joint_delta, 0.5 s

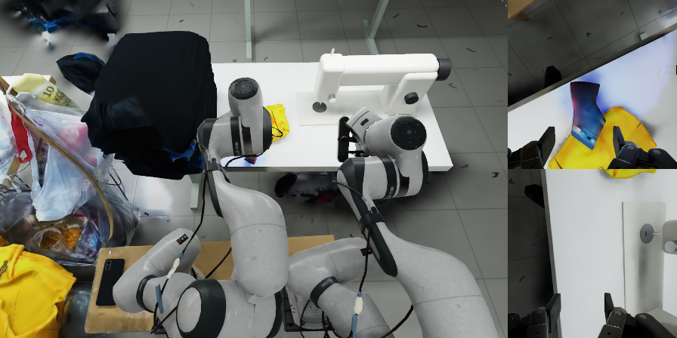R joints 14 -67 -31 -158 -33 123 -81, 359 -359 916, 50 -4 -87, 86 -7 50, 53. L joints 44 -56 -62 -132 -51 108 -148, 416 -32 855, 21 -4 -98, 46 88 6, 68. Camera -149 -38 1696, 48 1 -88, -2 -100 -2

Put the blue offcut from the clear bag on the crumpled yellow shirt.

R500500500500500500500501 L509480496488484480507499
